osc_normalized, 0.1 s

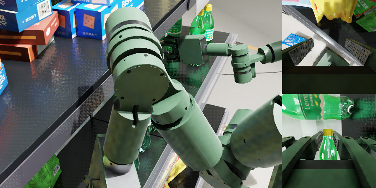R 561 -428 92, 93 -24 -28, -26 11 -96, 29. L 335 422 170, 24 -1 -97, 60 -79 16, 85. Camera 131 705 685, 33 -77 -55, -92 -40 0

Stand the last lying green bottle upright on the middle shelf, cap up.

[0.025, -0.009, 0.120, -0.223, -0.051, 0.067, 0.45, 0.000, 0.000, 0.000, 0.000, 0.000, 0.000, -1.00]
